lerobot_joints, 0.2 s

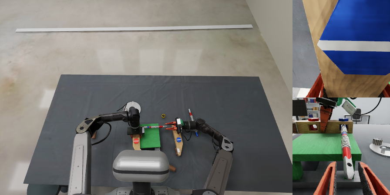R joints 7 143 -117 89 -66 -125, 450 -157 100, -4 100 0, 100 4 0, 27. L joints -28 166 -85 -1 89 -84, 373 57 111, -26 -1 -97, 4 -100 0, 46. Camera 52 -24 1212, 50 1 -87, -1 -100 -2
{"right_j1.pos": 6.8, "right_j2.pos": 143.1, "right_j3.pos": -116.8, "right_j4.pos": 88.7, "right_j5.pos": -65.6, "right_j6.pos": -124.8, "right_grip.pos": 27, "left_j1.pos": -28.3, "left_j2.pos": 166.5, "left_j3.pos": -85.0, "left_j4.pos": -0.9, "left_j5.pos": 89.1, "left_j6.pos": -84.1, "left_grip.pos": 47}

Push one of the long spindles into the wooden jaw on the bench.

{"right_j1.pos": 6.8, "right_j2.pos": 143.1, "right_j3.pos": -116.0, "right_j4.pos": 88.6, "right_j5.pos": -64.5, "right_j6.pos": -124.8, "right_grip.pos": 26, "left_j1.pos": -28.1, "left_j2.pos": 166.3, "left_j3.pos": -84.9, "left_j4.pos": -0.7, "left_j5.pos": 89.0, "left_j6.pos": -84.4, "left_grip.pos": 2}
